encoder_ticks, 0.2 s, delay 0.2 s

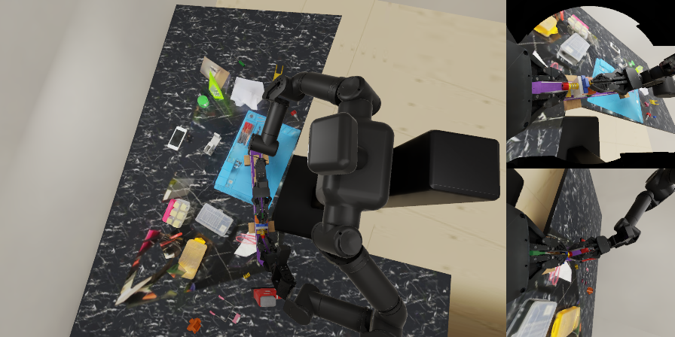R joints 131 -154 -81 -96 -37 -8 21, 204 220 127, -26 93 -26, 96 27 0, 8. L joints 72 39 34 -124 -8 -18 -40, 180 300 97, 43 -55 -71, -90 -27 -34, 24. Camera 245 211 1259, 4 -19 -98, -98 -21 0
3536,299,1131,958,1622,1954,2292,8,2867,2491,2432,633,1962,1844,1593,24

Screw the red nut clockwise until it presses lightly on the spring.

3536,299,1131,958,1622,1954,2292,0,2862,2430,2410,669,1835,1725,1724,0
